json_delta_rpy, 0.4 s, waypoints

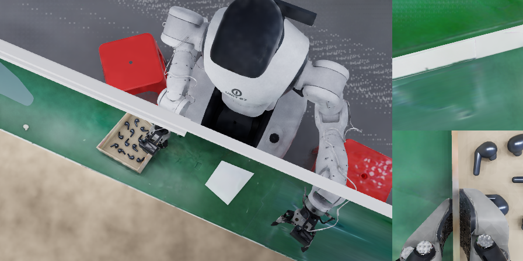R 345 -230 58, 69 -11 -72, -19 -98 -3, 4. L 454 349 176, 78 -21 -58, -25 -97 1, 120. Camera 628 81 1905, -22 -10 -97, -40 92 0

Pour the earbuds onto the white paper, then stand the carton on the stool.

{"right": {"position": {"x": 12.4, "y": 35.8, "z": 60.5}, "rotation": {"roll": 5.4, "pitch": 2.9, "yaw": 18.7}, "grip": 0.01}}
